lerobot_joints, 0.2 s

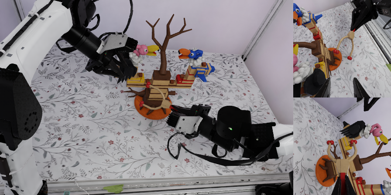R joints 73 91 52 19 30 -47, 229 5 208, 75 60 -29, 53 -26 81, 7. L joints -17 107 110 -84 49 88, 310 172 284, -11 -76 -64, -95 27 -16, 36. Camera -122 206 699, 62 -18 -77, -10 -98 15
{"right_j1.pos": 73.4, "right_j2.pos": 91.4, "right_j3.pos": 51.6, "right_j4.pos": 19.2, "right_j5.pos": 30.3, "right_j6.pos": -46.9, "right_grip.pos": 8, "left_j1.pos": -16.7, "left_j2.pos": 106.5, "left_j3.pos": 110.3, "left_j4.pos": -84.4, "left_j5.pos": 49.2, "left_j6.pos": 87.9, "left_grip.pos": 38}

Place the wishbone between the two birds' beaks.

{"right_j1.pos": 74.4, "right_j2.pos": 92.8, "right_j3.pos": 57.9, "right_j4.pos": 10.5, "right_j5.pos": 36.2, "right_j6.pos": -30.3, "right_grip.pos": 0, "left_j1.pos": -16.5, "left_j2.pos": 105.2, "left_j3.pos": 110.0, "left_j4.pos": -83.0, "left_j5.pos": 50.2, "left_j6.pos": 88.6, "left_grip.pos": 37}
